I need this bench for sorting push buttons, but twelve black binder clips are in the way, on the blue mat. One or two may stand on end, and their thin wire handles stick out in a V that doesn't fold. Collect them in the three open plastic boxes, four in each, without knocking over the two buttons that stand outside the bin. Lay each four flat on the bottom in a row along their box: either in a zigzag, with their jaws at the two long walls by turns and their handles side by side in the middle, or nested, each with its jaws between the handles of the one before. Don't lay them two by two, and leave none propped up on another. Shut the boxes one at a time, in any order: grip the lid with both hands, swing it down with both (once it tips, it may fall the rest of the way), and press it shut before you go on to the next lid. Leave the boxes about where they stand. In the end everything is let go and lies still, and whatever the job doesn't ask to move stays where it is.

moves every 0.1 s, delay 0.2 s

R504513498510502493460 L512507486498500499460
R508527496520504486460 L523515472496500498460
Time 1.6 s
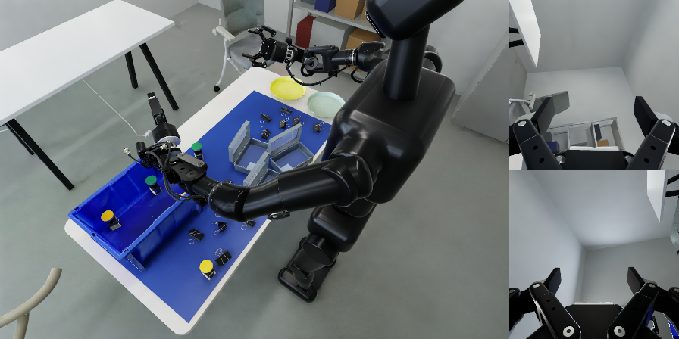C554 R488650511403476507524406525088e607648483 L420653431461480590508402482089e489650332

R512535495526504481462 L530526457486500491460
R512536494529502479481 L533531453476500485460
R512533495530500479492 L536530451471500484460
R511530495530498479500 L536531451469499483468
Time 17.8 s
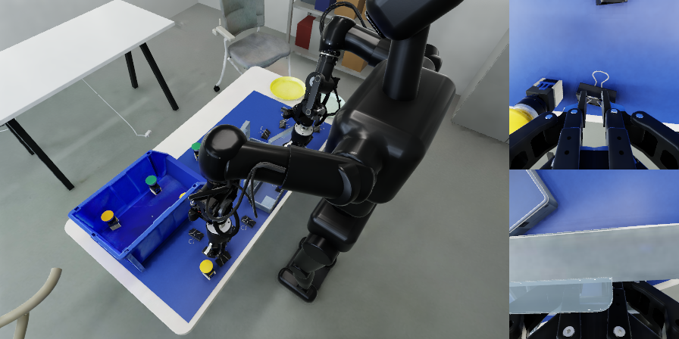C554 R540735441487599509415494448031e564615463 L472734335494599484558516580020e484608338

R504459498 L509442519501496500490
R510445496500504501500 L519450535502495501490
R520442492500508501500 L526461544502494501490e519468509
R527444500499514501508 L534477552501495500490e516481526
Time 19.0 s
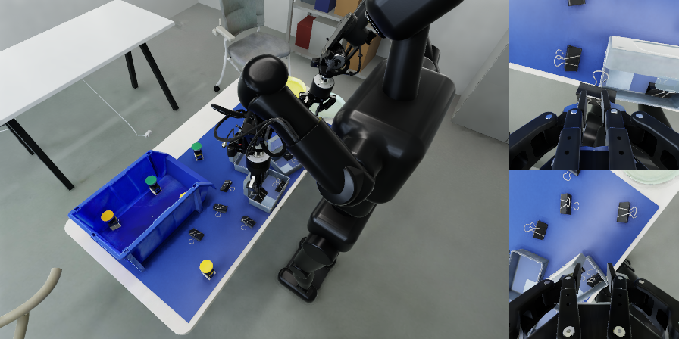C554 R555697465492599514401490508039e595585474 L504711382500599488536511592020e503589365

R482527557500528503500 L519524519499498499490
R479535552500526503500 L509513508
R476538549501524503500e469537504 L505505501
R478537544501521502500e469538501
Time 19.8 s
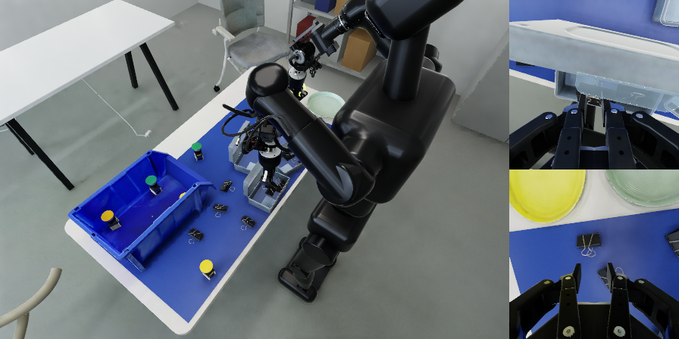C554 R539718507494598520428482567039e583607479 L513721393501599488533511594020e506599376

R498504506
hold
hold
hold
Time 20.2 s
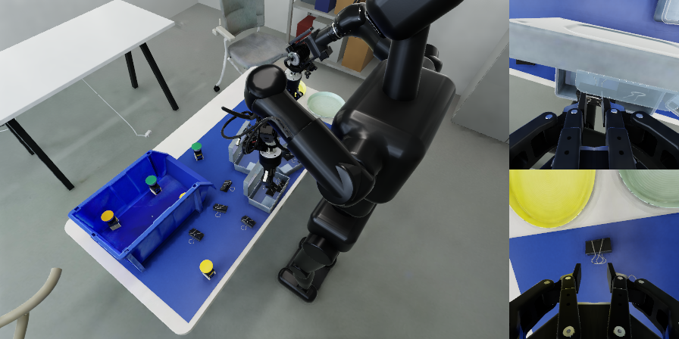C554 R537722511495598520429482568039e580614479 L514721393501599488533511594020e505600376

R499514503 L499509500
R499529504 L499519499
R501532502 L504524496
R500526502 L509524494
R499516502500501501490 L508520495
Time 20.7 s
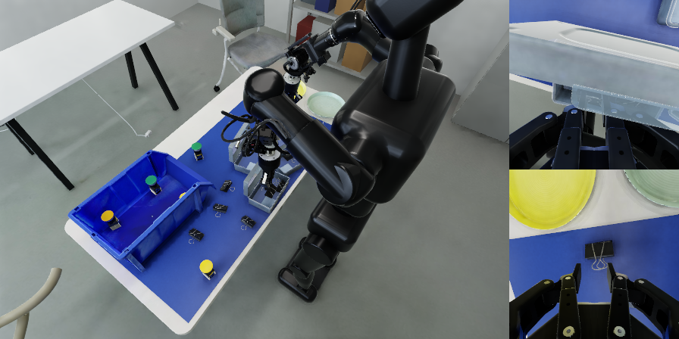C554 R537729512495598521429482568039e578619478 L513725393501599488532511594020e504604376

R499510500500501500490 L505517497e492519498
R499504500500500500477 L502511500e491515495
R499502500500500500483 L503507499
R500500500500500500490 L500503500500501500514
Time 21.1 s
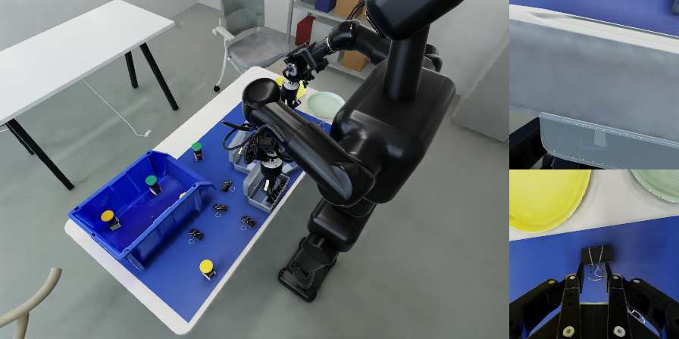C554 R537735513495598521429482568027e577625477 L515733392501599488533511594020e503611378

R500500500500500500493 L500501500500501500511
R500500500500500500493 L501501500500500500508
R500500500500500500493
hold
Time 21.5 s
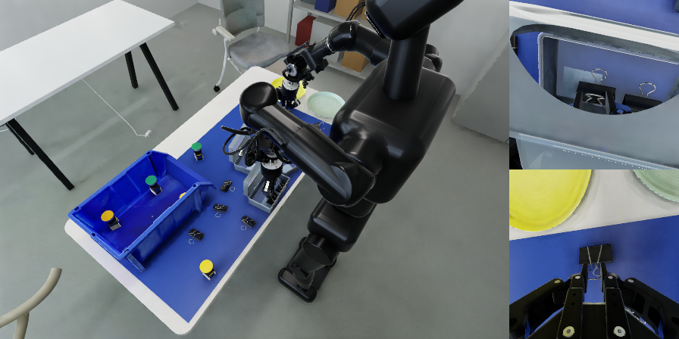C554 R537735513495598521429482568020e577626477 L515734392501599488533511594030e502612377

hold
R500485500
R500469499
R498454488500498501490 L500481501
R499449474500496500490 L499462502
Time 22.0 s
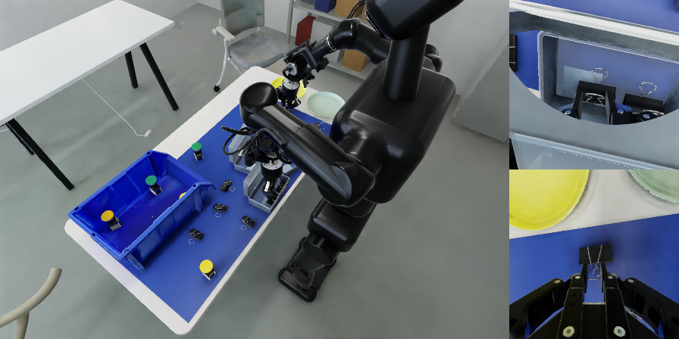C554 R537732512495598520429483568020e578622477 L515734391501599488533511594030e502611377

R498452459499490500504e506446491 L492464498502511498500
R497457452499484500500e506450486 L488476492503521496500
R499461449499481499490 L485488484504527496509
R498462449500480500490 L483493482505530495509
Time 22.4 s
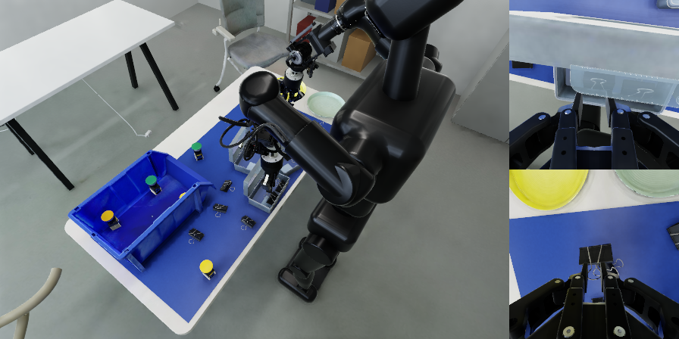C554 R537714499494598518422484561020e581603476 L515723391502599488544510589030e501603373

R498467446499479500504 L484497479504531495505
R498471442499478501500 L484499481505531496500
R499480439499477501490 L486500481505531496500e484499475
R499486437500476500490 L487500480505530496500e484500473
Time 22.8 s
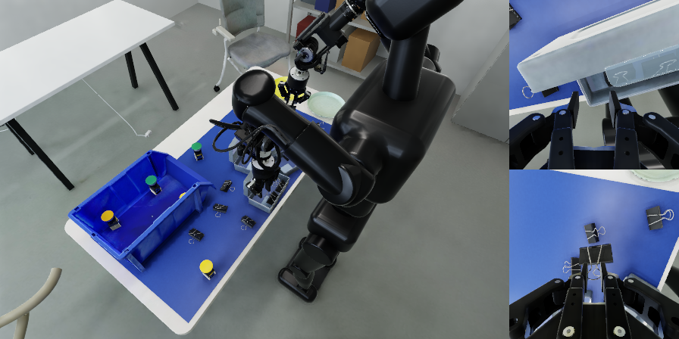C554 R537700474489599514407485533020e583588469 L507721383504600495583499555038e497598365

R501492437500476500504e488485474 L488501480506530496500
R501496436500477501500 L487501480505530496500
R502500436501478501490 L486501480505530497500
R501502436501477501490 L485501481506530498500
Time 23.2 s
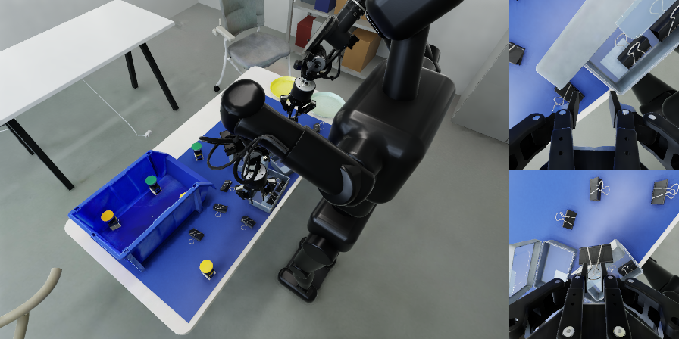C554 R537696448485598509401485501020e579582460 L502721376508600500599492510038e492598357

R496521448501478501504 L485501479507530498500
R491539462501480501500 L484501479507530499500
R490550485501483500490 L484501479506526500500
R488551503500486501490e477546509 L486501481505522500500
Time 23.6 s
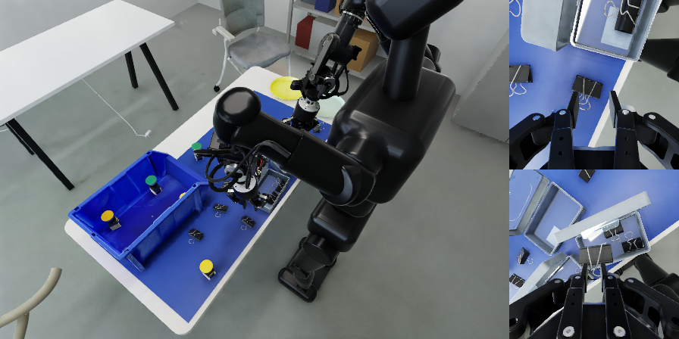C554 R535701429480598505405482474020e571584452 L496722369511599505595491469038e490598351

R491542513501494500504e487542518 L492501488502511500500
R495533510 L497500495
R496517506500500499490 Le498501494
R499506502 Le498501494
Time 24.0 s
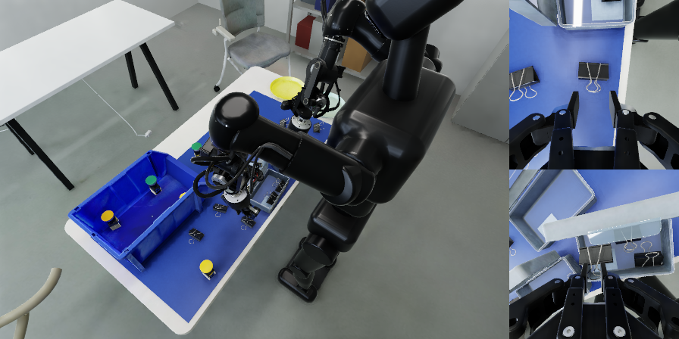C554 R530720430479598503410482459020e562600453 L492722364512599508584494446038e489598348

Re501503504
R499500501500501501504e501502504
hold
R500500500500500500490
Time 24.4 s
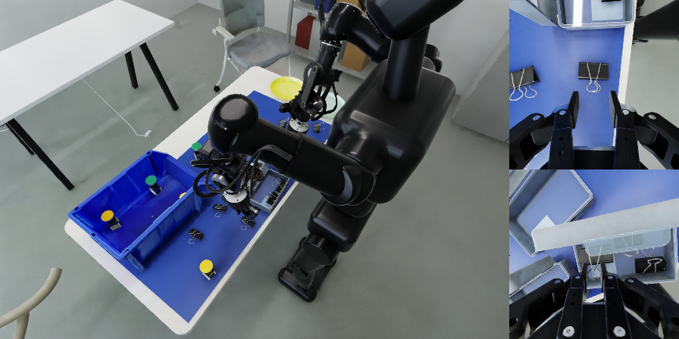C554 R530722430479598503411483459020e561603454 L492722364512599508584494446038e489598347

hold
hold
R499500501500500500504
hold
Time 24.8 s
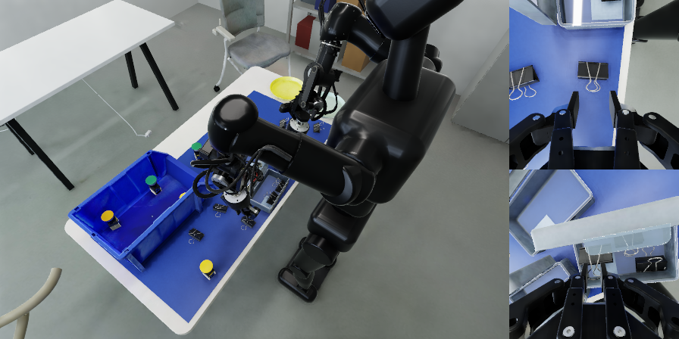C554 R530722430480598503411482459020e561603454 L492722364512599507584493446038e489598347

R499500501500500500490
hold
R500500500500500500504
hold
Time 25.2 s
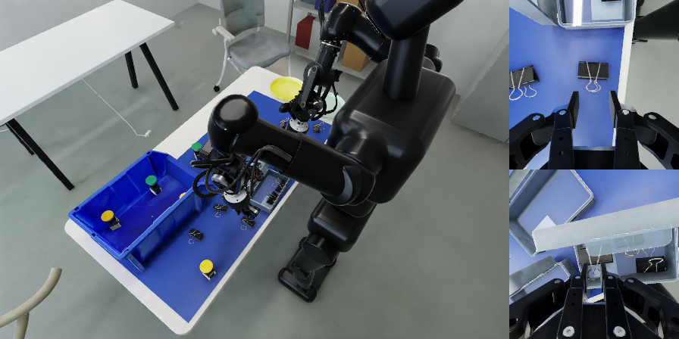C554 R530722430479598503411482459020e561603454 L492722364512599507584494446038e489598346

R500500500500500500490
R500510501 L502515501
R499519501500500500504 L503529502
R497524502 L504531501
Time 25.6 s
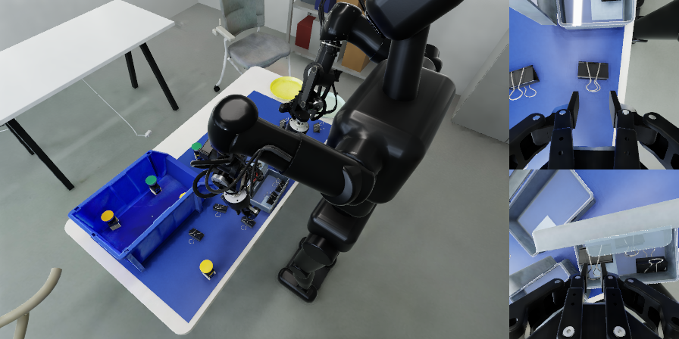C554 R530723431479598503411482459020e561605455 L492724364512599508584494446038e488600347

R492523503499500500490e500530512 L504525502
R494520503e503528515 L502517502501500499490
R498517500499502500504 L502511502501500499490
R500511498 L501505501500500500478
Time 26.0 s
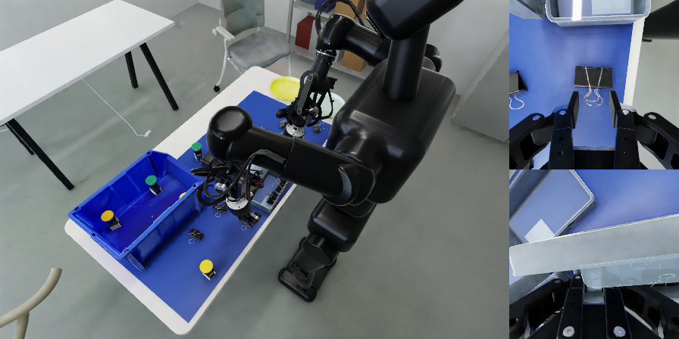C554 R527731432479598503411482458020e560613456 L493734364513599508584493446035e486608350

R500507498500500500490 L501501502500501500483
R500503499500500500514e504509507 L500500502500501500489
R499501499500500500512e504507508 L500500501500500500492
R500500498499501500509 L500500501501500501493
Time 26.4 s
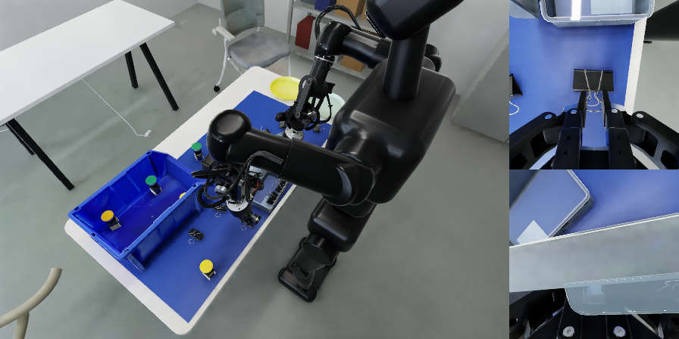C554 R527734432479598503411482459021e560617458 L493735364513599507584493446020e486610350

L500500501501500501493
hold
R500500498
L499484501
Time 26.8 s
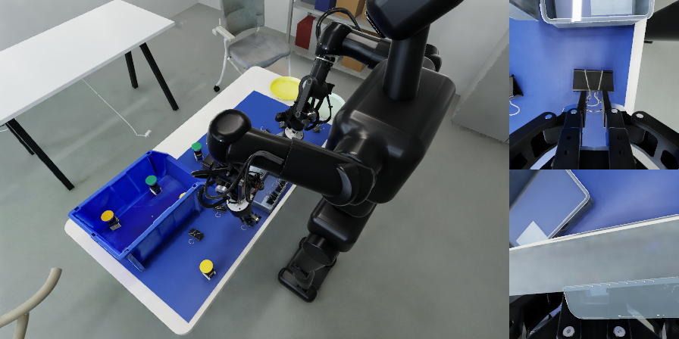C554 R527735432479598503410482459030e561619459 L493735364513599508584493446020e486608350

L499468501
R503481499 L503464506499489500490
R505461499 L508468511498479501490
R513457503498511500500e518471519 L516479521498471501490
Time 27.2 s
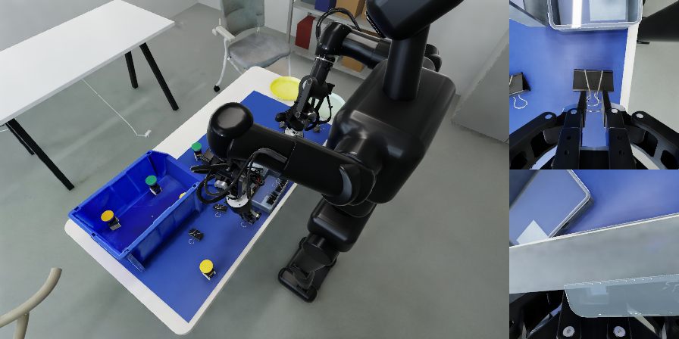C554 R528734432479598503410482459030e562617460 L493728365513599508586493449020e487603349

R523464507497522499500e522480524 L520488527498467502490
R537475510495529497508 L523494526498466501490
R540481512495531498508 L523497525499466501490e498507505
R542490517495533498506 L521500525499466501490e498511507
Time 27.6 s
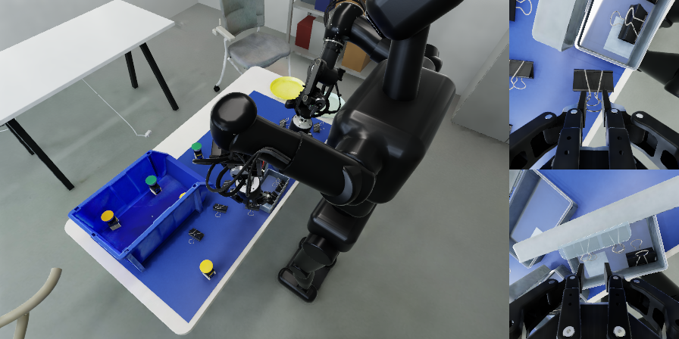C554 R535719433482598504404483480032e568608467 L499720373507599509599494492020e489598348

R539493523496533498500e520481511 L522501525500466500490
R534498531498533498500 L519501527501466500490
R529501534498533498500 L518502527501466500490
R528505535497534497500e529499518 L517503530501466501490e510509531
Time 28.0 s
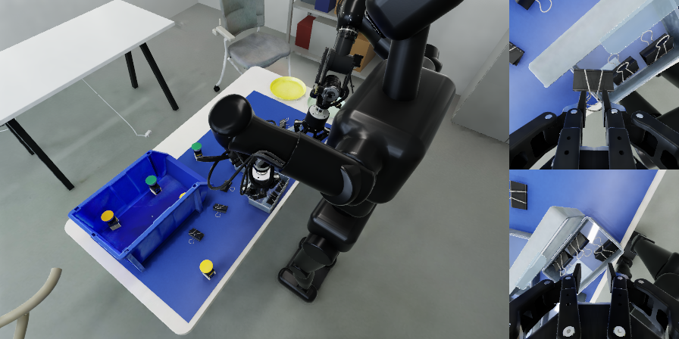C554 R551715440486599505405486528038e578604474 L507720384500599511590496543020e489601352

R525506536498535498500e527496513 L517503532502467501490e514509535
R521506539500534499500 L515502532502473501490
R520507540500534499500 L514502529502476500490
R520508542500535499500 L509502516502487500490
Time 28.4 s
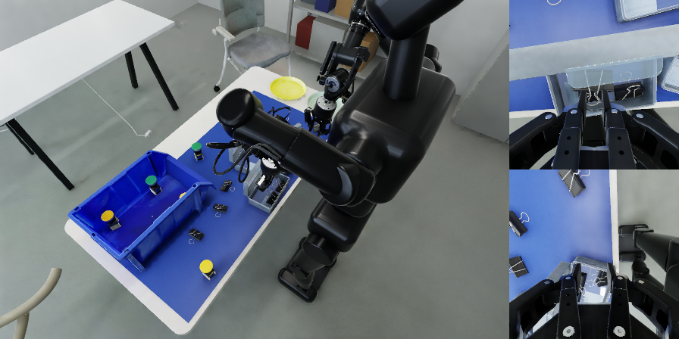C554 R562717454492599507429490570038e589603481 L513720396493599511558495581020e492605362

R519509544500535499500e518494504 L505502505e511494514
R519509545500533499500e513493501 L502501500e512488512
R518508547502531499500
R515507539502525500500
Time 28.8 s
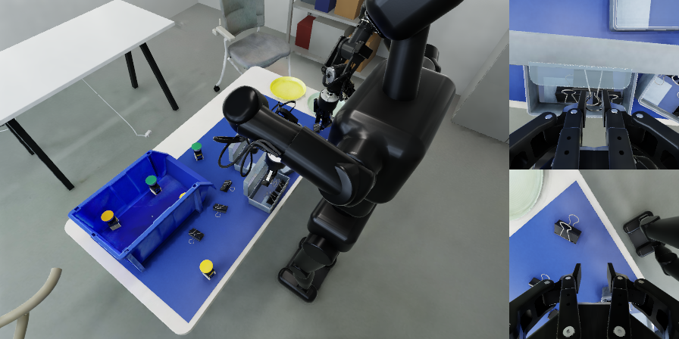C554 R570720470498600508470492595038e599604485 L516721401491599512543493590020e495607367

R513506531502519500500
R507503516501510500500e500498499
R503502506500504500500e496497498 Le505495504
Le505495504
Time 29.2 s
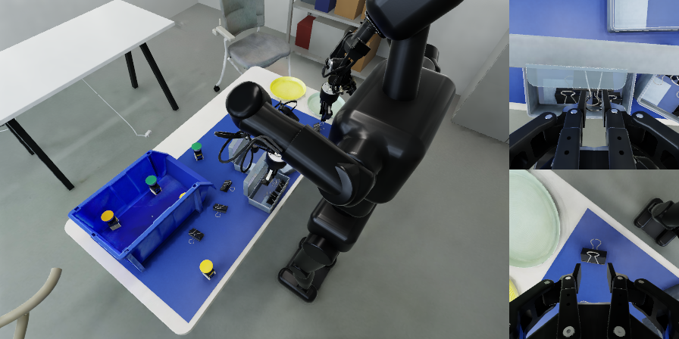C554 R575723484501599510501490599038e604604486 L516721402491599512544493589020e496606368

R500500502
hold
hold
hold
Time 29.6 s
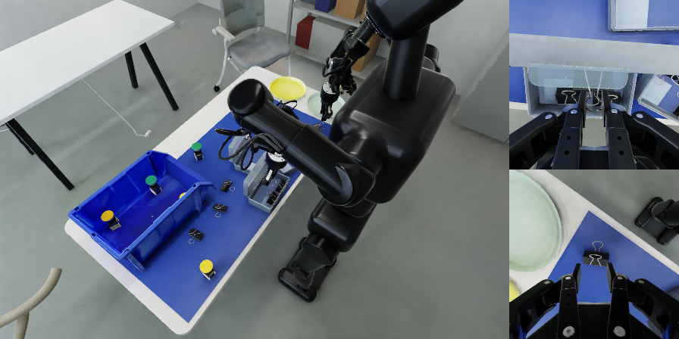C554 R576723485501599510503490599038e603603486 L516721402491599512544493589020e497605369

hold
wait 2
R500514501 L500510499
R500528502 L499520499
R502530500 L495525500
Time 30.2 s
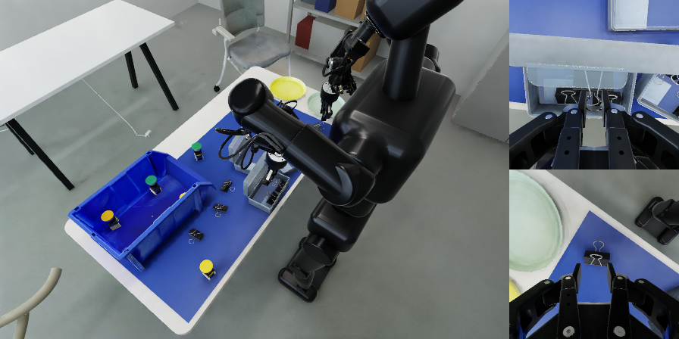C554 R575724485501599510503490599038e603604486 L516722402491599512544493589020e497606370

R502525499500499499500 L492524503
R501516499500499499490 L495520503
R501511499500499499490 L498516502
R499505499500500500477 L500511500
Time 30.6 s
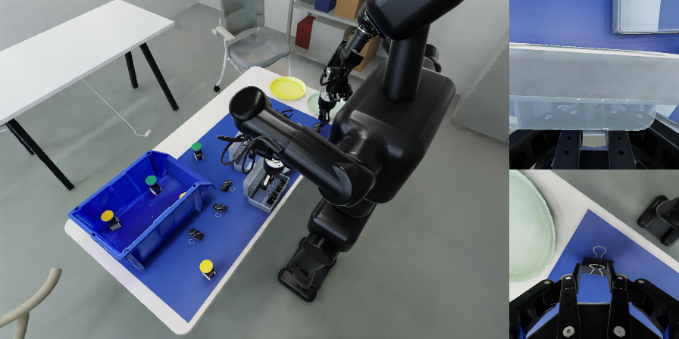C554 R576734486501599511503489599037e598611487 L514730402491599512544493589020e497612372

R499502498499500500483 L500508500
R499500499500500500489 L500504500499499500514
R499500499500500500493 L500501500499499500511
R499500499500500500493 L500500500500500500508e497503497
